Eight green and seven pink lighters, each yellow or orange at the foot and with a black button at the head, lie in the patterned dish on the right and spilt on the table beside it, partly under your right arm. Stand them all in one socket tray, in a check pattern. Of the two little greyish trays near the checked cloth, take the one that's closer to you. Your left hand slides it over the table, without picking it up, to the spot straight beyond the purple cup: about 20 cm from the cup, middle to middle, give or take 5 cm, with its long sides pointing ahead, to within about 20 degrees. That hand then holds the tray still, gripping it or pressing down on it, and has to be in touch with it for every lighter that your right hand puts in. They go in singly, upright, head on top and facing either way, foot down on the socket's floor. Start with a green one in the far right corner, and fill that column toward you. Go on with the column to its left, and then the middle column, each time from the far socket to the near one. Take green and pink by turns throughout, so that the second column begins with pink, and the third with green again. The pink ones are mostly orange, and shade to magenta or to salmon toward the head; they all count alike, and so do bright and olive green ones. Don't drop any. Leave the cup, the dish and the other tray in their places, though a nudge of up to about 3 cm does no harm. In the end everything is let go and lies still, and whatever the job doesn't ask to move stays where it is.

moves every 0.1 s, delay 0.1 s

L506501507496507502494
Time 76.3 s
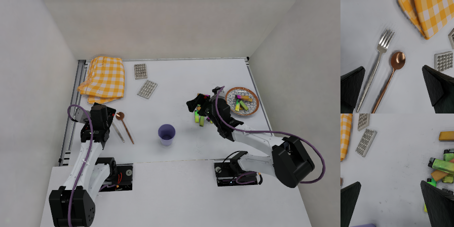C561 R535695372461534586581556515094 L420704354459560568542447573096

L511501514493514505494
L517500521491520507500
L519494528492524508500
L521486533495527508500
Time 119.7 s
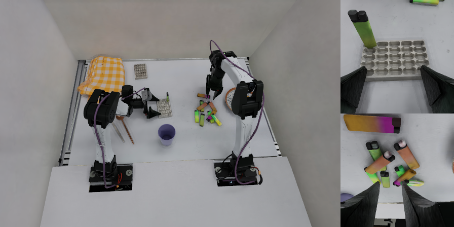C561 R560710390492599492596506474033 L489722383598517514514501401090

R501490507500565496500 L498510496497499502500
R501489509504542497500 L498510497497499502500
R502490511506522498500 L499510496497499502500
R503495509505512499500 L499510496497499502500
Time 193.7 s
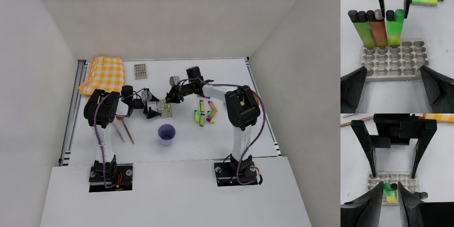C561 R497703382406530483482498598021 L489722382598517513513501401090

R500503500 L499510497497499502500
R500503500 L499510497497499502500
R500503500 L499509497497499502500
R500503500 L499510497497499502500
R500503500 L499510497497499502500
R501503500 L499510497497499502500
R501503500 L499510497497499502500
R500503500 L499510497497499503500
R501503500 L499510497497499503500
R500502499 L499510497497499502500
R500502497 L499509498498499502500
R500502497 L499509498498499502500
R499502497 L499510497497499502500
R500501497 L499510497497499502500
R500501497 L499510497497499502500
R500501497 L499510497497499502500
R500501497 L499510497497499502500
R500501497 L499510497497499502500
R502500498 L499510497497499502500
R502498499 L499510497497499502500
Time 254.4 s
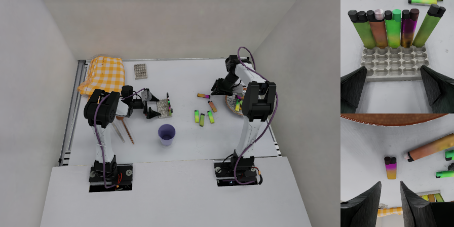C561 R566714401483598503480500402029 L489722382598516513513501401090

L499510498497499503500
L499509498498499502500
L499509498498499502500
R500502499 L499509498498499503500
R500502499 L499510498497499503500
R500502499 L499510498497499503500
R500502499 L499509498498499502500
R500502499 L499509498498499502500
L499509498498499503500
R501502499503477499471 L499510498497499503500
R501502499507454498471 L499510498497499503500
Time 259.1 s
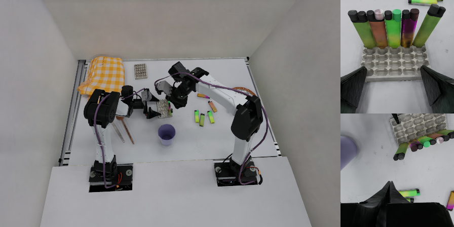C561 R509693364457590500516507599000 L489722382598516513513501401090

R473497486506486507500 L499509498498499502500
R478497490505489506500 L499509498498499503500
R485502493504492505500 L499510498497499503500
R490506496503494505500 L499510498497499503500
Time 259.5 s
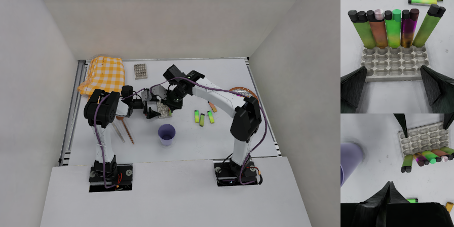C561 R503693361454589499506504600000 L489722382598516513513501401090

R492509496502495504500 L499509498498499502500
R492508497502496504500 L499509499498499502500
R491506498502496505500 L499509498498499503500
R491507498502496505500 L499510498497499503500
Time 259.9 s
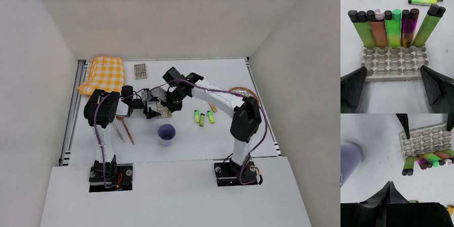C561 R503696361454589498505504600000 L489722382598516513513501401090

R492506497502496504500 L499510498497499503500
R493503497502496504500 L499509498498499502500
R493501498502496504500 L499509498498499502500
R493500498502496504500 L499509498498499503500
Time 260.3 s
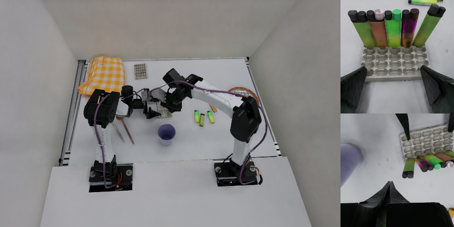C561 R502698361454589498504504600000 L489722382598516513513501401090

R493500497502496504500 L499510498497499503500
R494500497502497504500 L499510498497499503500
R494499497502497503500 L499509498498499502500
R495497498502498503500 L499509498498499502500
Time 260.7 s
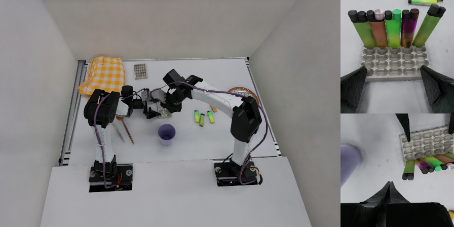C561 R502699360453588498503504600000 L489722382598516513513501401090

R495496499501498502500 L499509498498499503500
R498498499 L499510498497499503500
L499510498497499503500
L499509498498499503500
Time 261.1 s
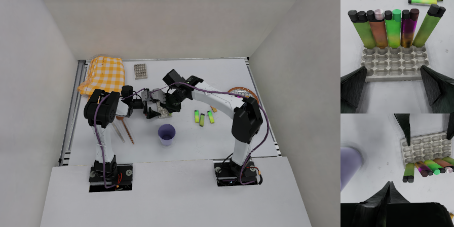C561 R501697360450587498501502600000 L489722382598516513513501401090

L499509498498499502500
R499509500 L499509498498499502500
R497517499 L499509498498499503500
R497523499 L499510498497499503500
R498526499 L499510498497499503500
R499523501 L499509498498499502500
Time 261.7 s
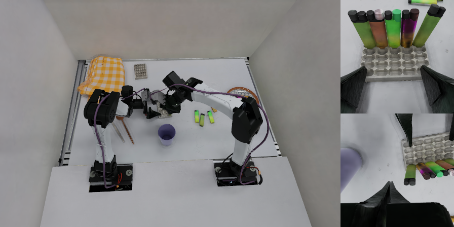C561 R500700359450587498500502600000 L489722382598516513513501401090

R500521503 L499509498498499502500
R502519503 L499509498498499503500
R504517503 L499510498497499503500
R506514503 L499510498497499503500
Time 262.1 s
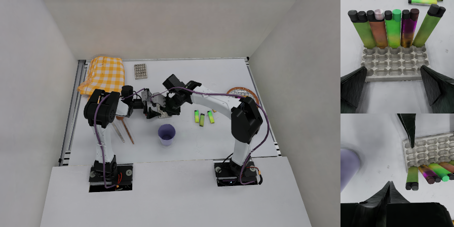C561 R500704359450587498500502600000 L489722382598516513513501401090

R506512504 L499509498498499502500
R507510506 L499509498498499502500
R507508507 L499509498498499503500
R506507509 L499510498497499503500
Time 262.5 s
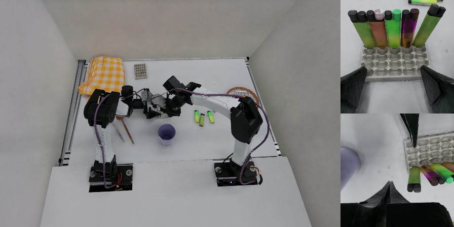C561 R501706359450587498499502600000 L489722382598516513513501401090

R505507510 L499510498497499503500
R504507510 L499509498498499502500
R503507511 L499509499498499502500
R501507512 L499509498498499503500
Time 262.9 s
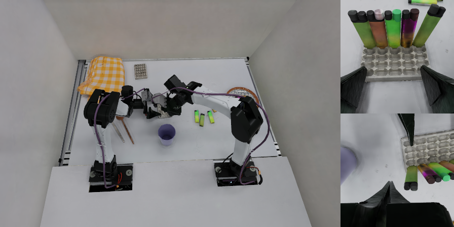C561 R502706360450587498499502600000 L489722382598516513513501401090

R500507513 L499510498497499503500
R500507514 L499510498497499503500
R501508514 L499509498498499502500
R502508513498502498500 L499509498498499502500
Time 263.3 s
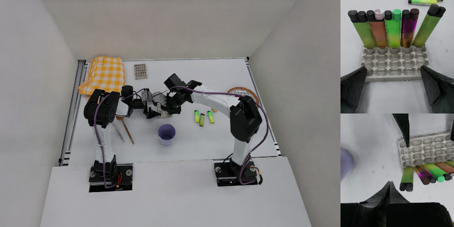C561 R501705362449586499499501600000 L489722382598516513513501401090

R502508513498502498500 L499509498498499503500
R502508512498501498500 L499510498497499503500
R502508512498501498500 L499510498497499503500
R502509510497501498500 L499509498498499502500
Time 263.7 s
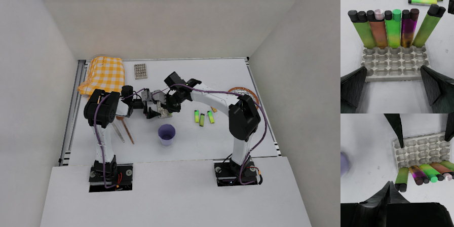C561 R501705365449586500499500600000 L489722382598516513513501401090

R503509507497501497500 L499509498498499502500
R503509506497501497500 L499509498498499503500
R504509505497501497500 L499510498497499503500
R504509506498502498500 L499510498497499503500
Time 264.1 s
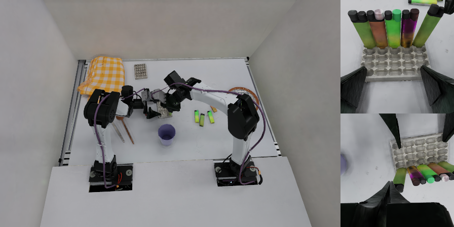C561 R501705366449586499499500600000 L489722382598516513513501401090

R504509506498502498500 L499509498498499502500
R503508504498502498500 L499509498498499502500
R502505503 L499509498498499503500
R503503502 L499510498497499503500
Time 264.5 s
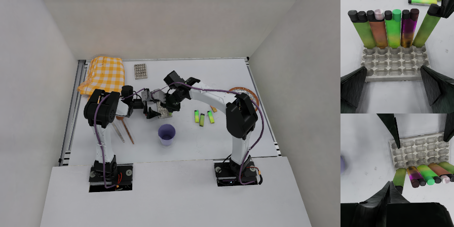C561 R501707366450586498500502600000 L489722382598516513513501401090

R503502501 L499510498497499503500
R503502500 L499509498498499502500
R502502500 L499509498498499502500
R502501500 L499509498498499503500
R502501500 L499510498497499503500
R502501500 L499510498497499503500
L499509498498499502500
L499509498498499502500
R500501498 L499509498498499503500
R499500496 L499510498497499503500
R499497494 L499510498497499503500
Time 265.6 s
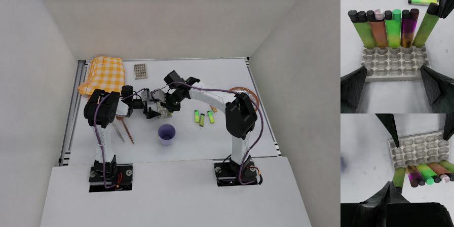C561 R501707367450587498501502600000 L489722382598516513513501401090

R499495493 L499509498498499502500
R498490492 L499509498498499502500
R498485491 L499509498498499503500
R498477491 L499510498497499503500
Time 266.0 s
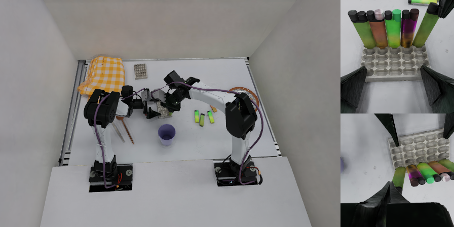C561 R501707367451587498502503600000 L489722382598516513513501401090

R497470492 L499510498497499503500
R497463494 L499509498498499502500
R497459494502498503500 L499509498498499502500
R510466501500504501532 L499509498498499503500
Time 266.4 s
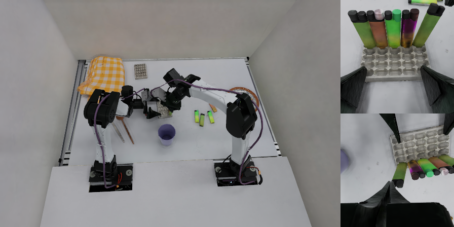C561 R502703366453588498503504600000 L489722382598516513513501401090

R523473507498511499532 L499510498497499503500
R523480507498511499527 L499510498497499503500
R530482513497515499500 L499509498498499502500
R531481516498516499500 L499509498498499502500
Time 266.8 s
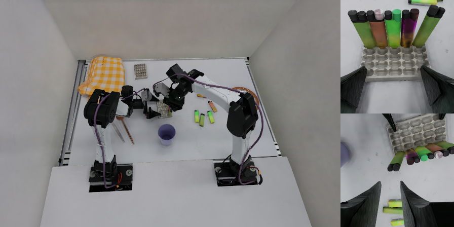C561 R508700368457590498512508599029 L489722382598516513513501401090

R522480512499513500500 L499509498498499503500
R524482513499514500500 L499510498497499503500
R528485515498516499500 L499510498497499503500
R522486511498513499500 L499509498498499502500
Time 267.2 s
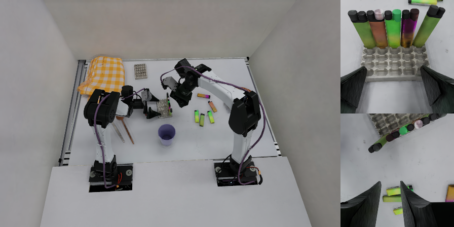C561 R517699373460592501528511595029 L489722382598516513513501401090

R526488514498515499500 L499509498498499502500
R529492516497516498500 L499509498498499503500
R522495511497513498500 L499510498497499503500
R525498513496514498500 L499510498497499503500
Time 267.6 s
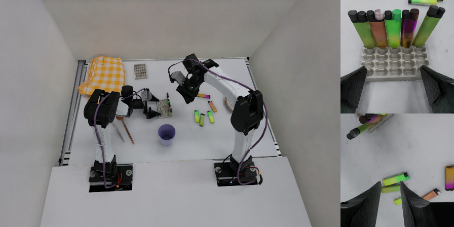C561 R526697378464593504543513589029 L489722382598516513513501401090

R528501515495516497500 L499509498498499502500
R521501512495513498500 L499509498498499502500
R525502514495515497500 L499509498498499503500
R529502515495517497500 L499510498497499503500
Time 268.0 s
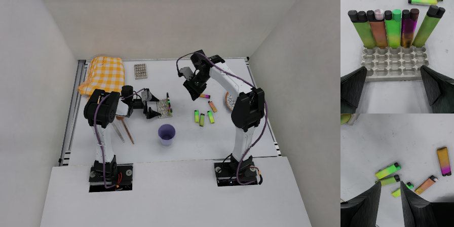C561 R535697384468595505558515580029 L489722382598516513513501401090

R522501511496513498500 L499510498497499503500
R525504513495515498500 L499509498498499503500
R528506515495516497500 L499509498498499502500
R521504512496513498500 L499509498498499502500
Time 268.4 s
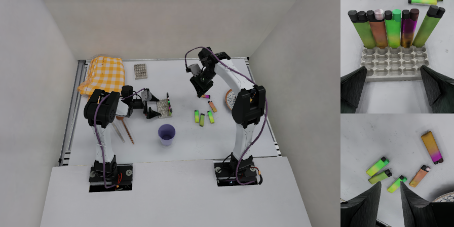C561 R544699389472596506570517569029 L489722382598516513513501401090

R524507513495514497500 L499509498498499503500
R527509513494516497500 L499509498497499503500
R520507512496513498500 L499510498497499503500
R523512512495515498500 L499509499498499502500
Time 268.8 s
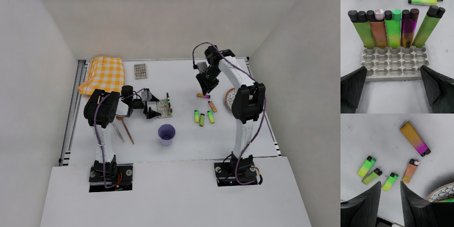C561 R553702394476597505581517556029 L489722382598516513513501401090

R525513511495516497500 L499509498498499502500
R520510511496514498500 L499509498498499503500
R517510511496513498500 L499510498497499503500
R515508509496511498500 L499510498497499503500
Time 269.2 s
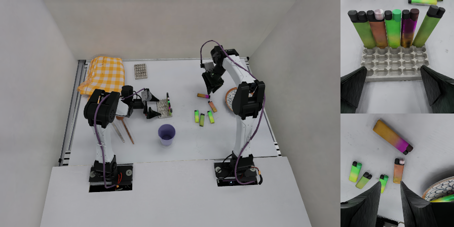C561 R561707398480598503589517542029 L489722382598516513513501401090

R514506509497510498500 L499509498498499502500
R511506506497509499500 L499509498498499502500
R509505504498507499500 L499509498498499503500
R506502503499505499500 L499510498497499503500
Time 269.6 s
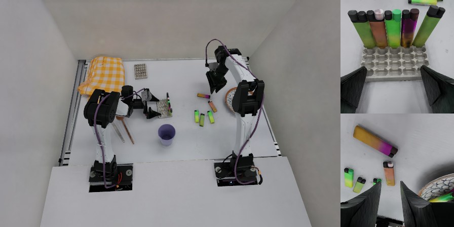C561 R566710401482598501594517531029 L489722382598516513513501401090

R502500502496526501500 L499510498497499503500
R499498501492547502500 L499509498498499503500
R498497501489566503500 L499509499498499502500
R498498501487576503500 L499509499498499502500
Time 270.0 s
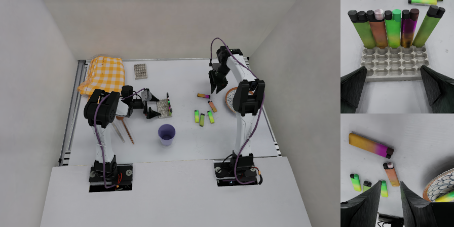C561 R567711401482598501598518506029 L489722382598516513513501401090

R496498501486581504500 L499509498498499503500
R494499499486583504500 L499510498497498503500
R493496500487584504500 L499510498497499503500
R492487504490585502500 L499509498497499503500
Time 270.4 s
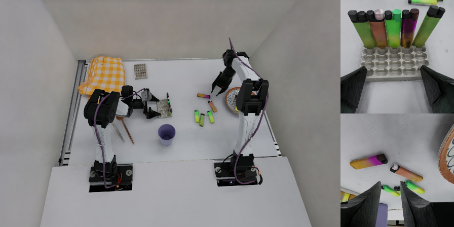C561 R569715400483598497575511434029 L489722382598516513513501401090

R493479509493585501500 L499509498497499503500
R495477511494586501500 L499509498498499502500
R496484510497563501500 L499509498498499502500
R497491509499540501500 L499509498498499503500
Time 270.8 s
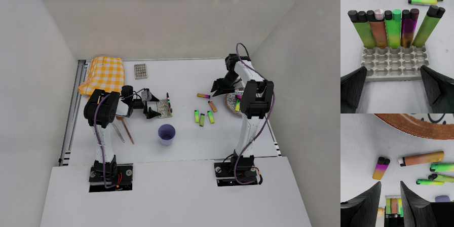C561 R567714399483599498507499400029 L489722382598516513513501401090

R498496508502520501500 L499510498497499503500
R498499504503510501500 L499510498497499503500
R497500500502505501500 L499509499498499502500
R497498499502502501500 L499509498498499502500
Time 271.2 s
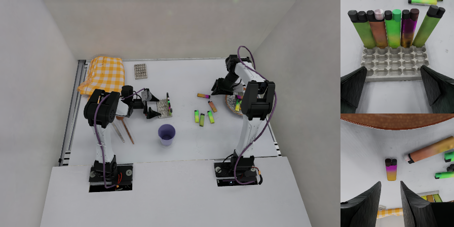C561 R567715401483599501482497402029 L489722382598516513513501401090

R497494500503501501500 L499509498498499503500
R497494499 L499510498497499503500
R497494497 L499510498497499503500
R497493497 L499509498498499502500
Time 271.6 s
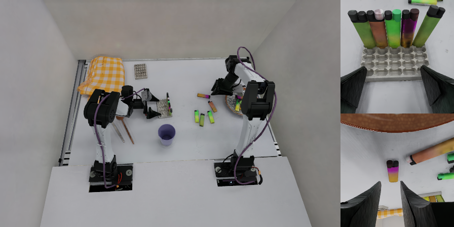C561 R567715402483599502480498402029 L489722382598516513513501401090

R497493496 L499509498498499502500
R497491498 L499509498498499503500
R498490500 L499510498497499503500
R498492501 L499510498497499503500
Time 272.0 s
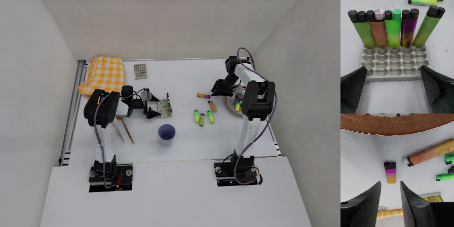C561 R567715401483599501480498402029 L489722382598516513513501401090

R498496500 L499509498498498503500
L499509498498499503500
R498502499 L499509498498499502500
R498502499 L499509498497499503500
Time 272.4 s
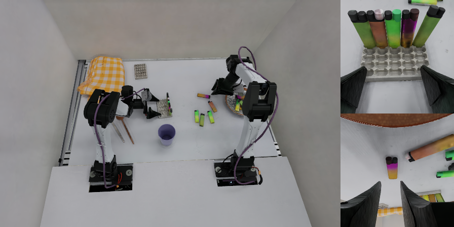C561 R567713401483598504480500402029 L489722382598516513513501401090

R498502500 L499509498498499503500
R498502500 L499510498497499503500
R499502500 L499509498498499502500
R499502500 L499509498498499502500
R499502500 L499509498498499503500
R499502500 L499510498497499503500
R499502500 L499510498497499503500
L499509498498499502500
L499509498498499502500
L499509498498499503500
L499510498497499503500
L499510498497498503500
L499509498498499503500
R500502500503477499470 L499509498498499503500
R500502500507454498470 L499509498497499503500
R500501500511433497480 L499509498498499502500
R501500498513422497500 L499509498498499502500
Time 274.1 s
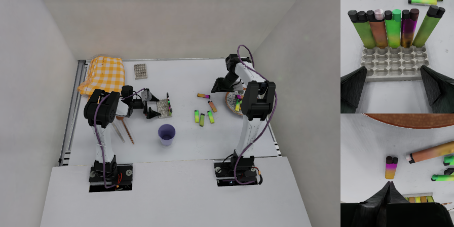C561 R567714402483598504500504400000 L489722382598516513513501401090

R501499494513417496500 L499509498498499503500
R501499492513414496500 L499510498497499503500
R502500492513413496500 L499510498497499503500
R504500492513412496500 L499509498498499502500
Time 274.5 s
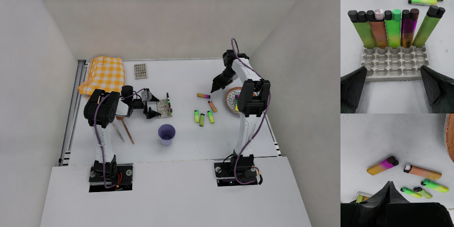C561 R566714403482598504568515428000 L489722382598516513513501401090

R505500494514412496500 L499509498498499503500
R506500496514412496500 L499509498498499503500
R506500498515412496500 L499510498497499503500
R506500501515412496500 L499509498498499502500
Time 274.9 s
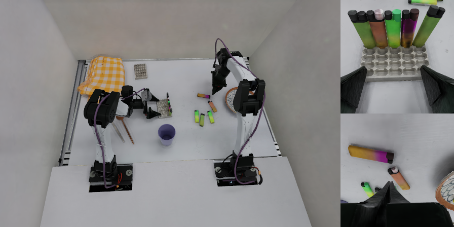C561 R566714401482598501598518501000 L489722382598516513513501401090

R495493495516432502500 L499509498498499503500
R485486488516451509500 L499509498498499503500
R475476483517467515500 L499510498497499503500
R468463488521475520500 L499509498498499503500
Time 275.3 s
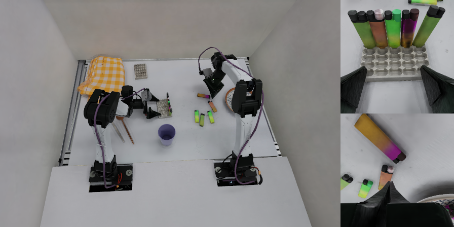C561 R564717395479598495578519559000 L489722382598516513513501401090

R462461492523479523500 L499509498498499502500
R459467491521480524500 L499509498498499502500
R457475488519481524500 L499509498498499503500
R457480486517481523500 L499510498497499503500
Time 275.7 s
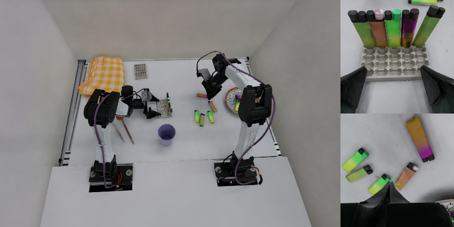C561 R555709388461592503561523575000 L489722382598516513513501401090

R456481486518481524500 L499510498497499503500
R455479487519481524500 L499509499498499502500
R456479487519481525500 L499509498498499502500
R456479487519481525500 L499509498498499503500
